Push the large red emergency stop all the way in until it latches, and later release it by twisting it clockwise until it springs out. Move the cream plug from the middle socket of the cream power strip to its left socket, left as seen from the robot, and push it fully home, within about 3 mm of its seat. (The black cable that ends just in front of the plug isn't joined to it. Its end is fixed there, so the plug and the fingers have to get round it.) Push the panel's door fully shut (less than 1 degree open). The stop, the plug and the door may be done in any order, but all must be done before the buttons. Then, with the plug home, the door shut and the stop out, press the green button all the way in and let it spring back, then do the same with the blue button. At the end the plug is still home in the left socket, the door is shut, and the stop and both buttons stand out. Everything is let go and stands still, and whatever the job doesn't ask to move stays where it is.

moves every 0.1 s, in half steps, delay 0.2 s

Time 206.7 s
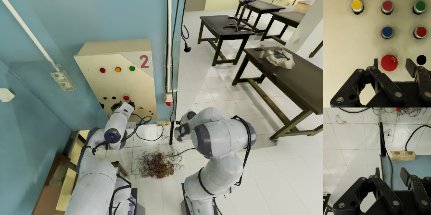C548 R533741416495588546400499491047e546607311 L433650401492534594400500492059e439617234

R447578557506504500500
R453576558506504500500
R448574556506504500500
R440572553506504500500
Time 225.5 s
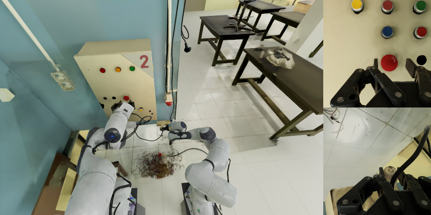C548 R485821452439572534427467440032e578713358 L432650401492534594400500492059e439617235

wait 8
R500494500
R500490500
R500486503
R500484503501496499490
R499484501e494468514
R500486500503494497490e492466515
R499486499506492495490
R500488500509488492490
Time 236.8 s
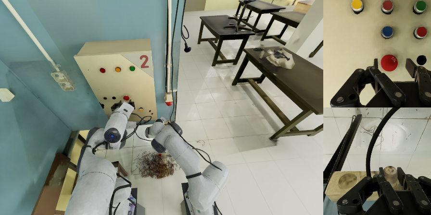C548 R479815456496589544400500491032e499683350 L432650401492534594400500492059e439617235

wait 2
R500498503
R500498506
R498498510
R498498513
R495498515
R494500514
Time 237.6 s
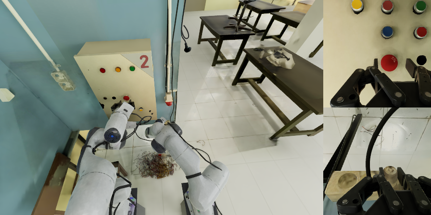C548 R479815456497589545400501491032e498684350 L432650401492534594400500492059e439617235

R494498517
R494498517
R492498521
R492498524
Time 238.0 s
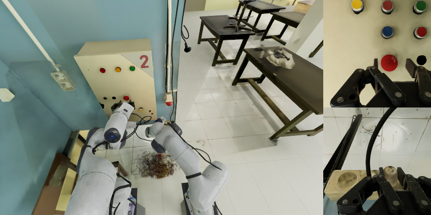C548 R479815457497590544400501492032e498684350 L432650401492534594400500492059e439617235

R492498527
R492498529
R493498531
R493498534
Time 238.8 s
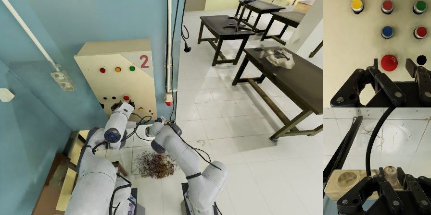C548 R479815458497590543400501492032e498684350 L432650401492534594400500492059e439617235

R492498524
R492498524
R492498524
R492498524
R494500517501500501514 L501500507500500492500
R497500511500500500511 L501500516501500480500
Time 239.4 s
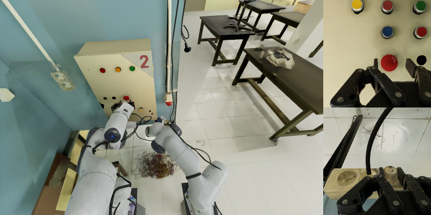C548 R479815458497590543400501492032e498685350 L432650401492534594400500492059e439617235

R498502507500500500511 L499500525503500470500
R499504501500500500505 L500502535503502465500
L503508544503502462500
L507512551501502460500
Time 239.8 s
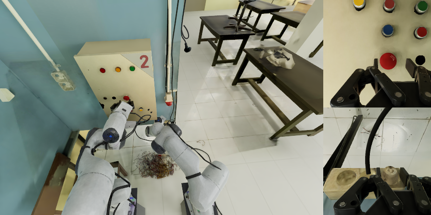C548 R478815459498591542400501492044e498685350 L432649401494534594401507491059e437616235

L506512554501502463500
R503496500 L506508554503502468500
R503492497 L507504551502502476500
R503486494 L505502547502500485500
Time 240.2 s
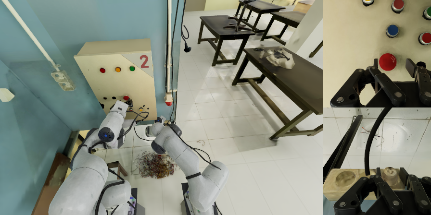C548 R478816459497591542400501492043e498686350 L431650403500534594403523491059e430613238

R505476487501500501500 L506500541502500490500
R505466482 L503498538502500493500
R505452473506500503500 L503498535502500493500
R506442465507500502500 L503500533502500493500
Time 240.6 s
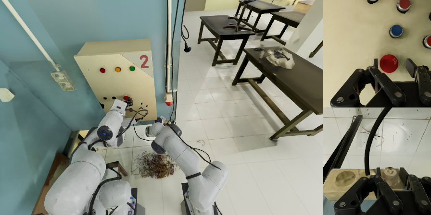C548 R478816459497590543400501492043e498685350 L432650405502534594404528492059e427611241

R507442463506498503500 L503502533502500493500
R509448459501498501500 L503502533502500493500
R510456455500498500500 L503502533502500493500
R512464454 L503506530
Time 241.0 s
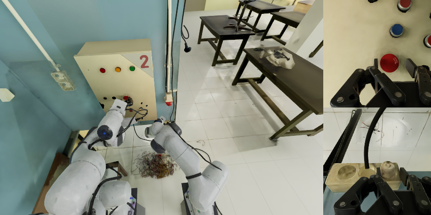C548 R478810458497587549400500493043e497682349 L432650406502533594405529492059e427611242

R512470451497496500500 L503512524
R510474452497496500500 L502514514
R510474452497496500500 L501510507
R512472454497496500500 L501504499
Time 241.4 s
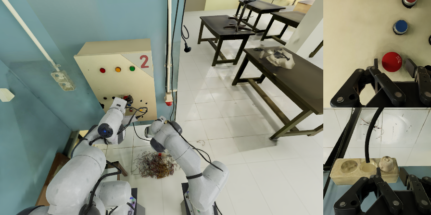C548 R478806457497586551400500493043e498677349 L432649409503532595405531492059e426609246

R510476458 L500498494
R510480461 L500496492
R508484462494498500500 L500498492
R508488465494498500500 L499498493
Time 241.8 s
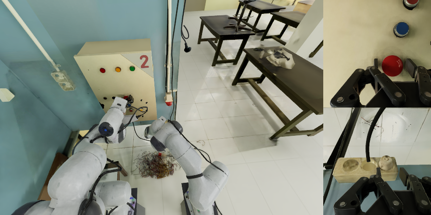C548 R478804456496585553400500493043e498675349 L432651411503533594405532492059e426608248

R507490466494496500500 L499498493
R507490466494496500500 L499498493
R510490469493498498500 L499498493
R512492475494498497500 L499498493
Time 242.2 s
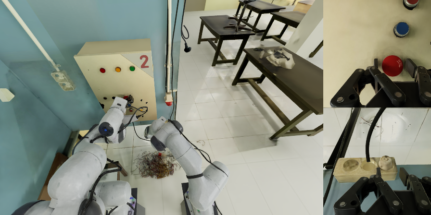C548 R478804455496585553400500493043e499673349 L432651411503533594405532492059e426608248

R512498481 L499498493
R508506485 L497498491
R503508492 L496500493
R500508497 L497504494
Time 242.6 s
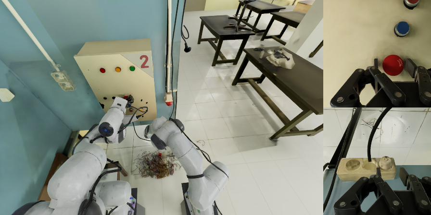C548 R479802452496586551400500491043e500670349 L432650410503532595405531493059e426608248

R497506503 L497506494
R497504506 L499508496
R497502506 L499506496
R495502507 L500504497
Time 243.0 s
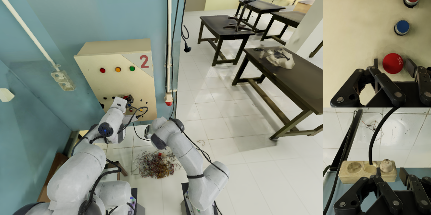C548 R480802450496586550400500491043e500669349 L432650410503532595405531493059e426609247

R495502507
R497502508
R498502507
R500502508
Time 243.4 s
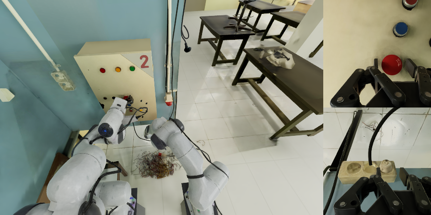C548 R479802450496587550400500491043e500669349 L432650410503533594405531492059e426609247

R498504507
R500504506
R498504504
R500504503
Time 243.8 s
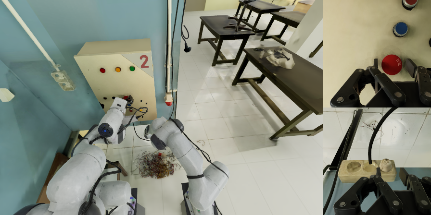C548 R479802451496586550400500491043e499669349 L432650409503533594405531492059e426609246

hold
hold
hold
hold
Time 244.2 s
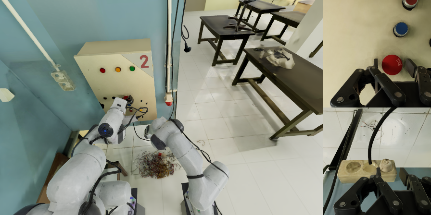C548 R479803451496586550400501491043e499670349 L432650409503533594405531492059e426609246

hold
L497500503500500500460
L497500503500500500460
L499500501500500500460
L497500503500500500460
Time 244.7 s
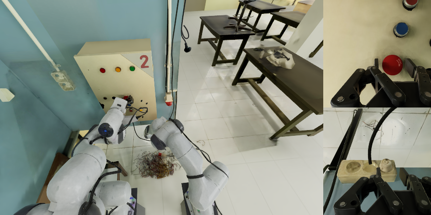C548 R479803451496586550400501491043e499670349 L432650409503533594405531492049e426609246

L497500503500500500460
L497500503500500500460
hold
hold
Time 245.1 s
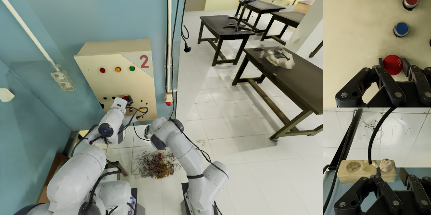C548 R479803451496586550400501491043e499670349 L432650409503533594405531492041e426609246

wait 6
L497500503499500517490
L496500504497500532490
L496500504497498549490
L496500504495498556490
L496500504493498561490
L496500504493498561490
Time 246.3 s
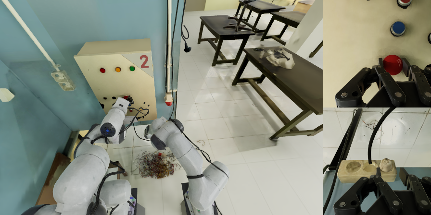C548 R479803451496586551400500491043e499670349 L432650410499533594402518493041e432610246

L496500504492498559490
L496500504493498561490
L496500504493500561490
L496500504493500561490
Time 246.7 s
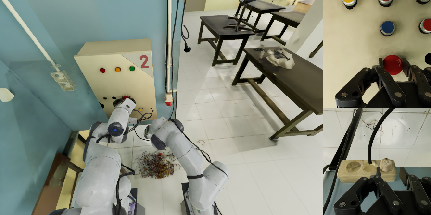C548 R479803451496586551400500491043e499670349 L432650410489533594401490492041e445613245

L498500504493498561490
L498498504493498561490
L498498504493498561490
L498498504493498561490
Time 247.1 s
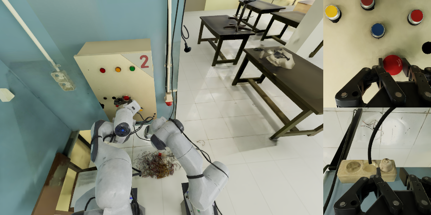C548 R479803451496586551400500491043e499670349 L432650410480531593408463493041e456618245

L498500504495498545490
L498500504497498530490
L501500504497498517490
L501500504498498510490
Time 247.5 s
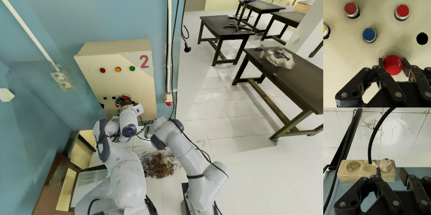C548 R479803451496586551400500491043e499670349 L431650410473527592420441494041e465624245

L501500504498498507490
L501500504498498507490
L501500504
L501500504
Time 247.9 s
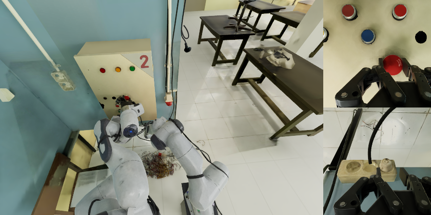C548 R479803451496586551400500491043e499670349 L431650410472527592422438494041e467625246

L501500504499500501518
L501500504500500500518
L501500504500500500518
L501500504500500500511
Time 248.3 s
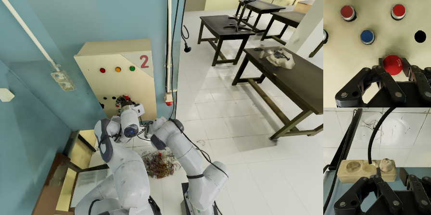C548 R479803451496586551400500491043e499670349 L431650410471526592423437494044e468626246

L507498505
L508496503
L507498502
L506498500
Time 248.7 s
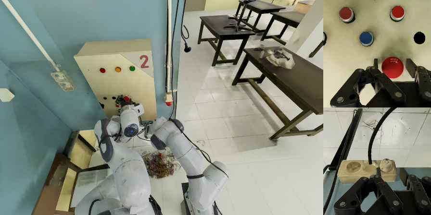C548 R479803451496586551400501491043e499670349 L430650410470527592423436494059e468626246

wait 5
L503502492
L503502483
L504502475502500487500
L501502469502500476500
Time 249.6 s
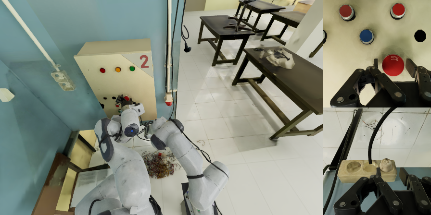C548 R479802451496586551400501491043e499670349 L431650410471526592423436494059e468626246

L499504463503500465500
L499510460503500456500
L500516462502500455500
L503522468500500456500
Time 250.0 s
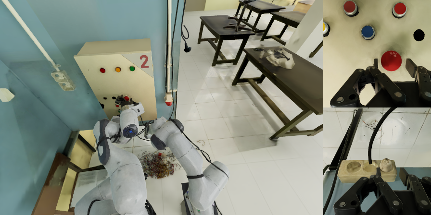C548 R479802451496586551400501491043e499670349 L432648407473527592418443493059e464625242

L501524475500500462500
L502522479500502462500
L501522480500502462500
L501522483500502465500
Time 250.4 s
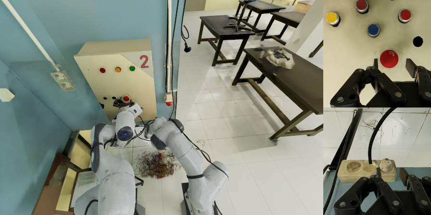C548 R479802451496586551400501491043e499670349 L432647403478530593409459492059e456624236

L502522487500502473500
L502522493499500482500
L500520497499500487500
L499518499499500490500
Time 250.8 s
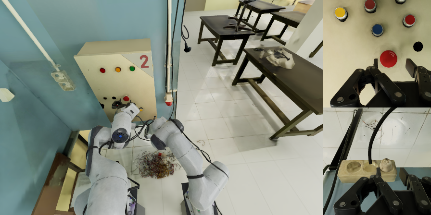C548 R479802451496586551400501491043e499670349 L432648400483532593405471492059e450622233

L500516500497500491500
L500516500499500493500
L501516499499502493500
L501510499
